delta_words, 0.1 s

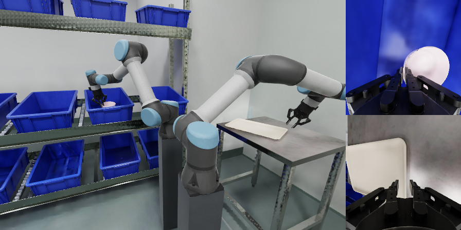R 766 355 1008, -29 91 30, 63 42 -65, 27. L -611 319 1392, 8 96 28, 80 -23 55, 6. Camera 445, 0 28 96, 100 0 0

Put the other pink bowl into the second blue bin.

R tipaway 0 close 1 L left 7 down 71 away 11 tipaway 0 close 6
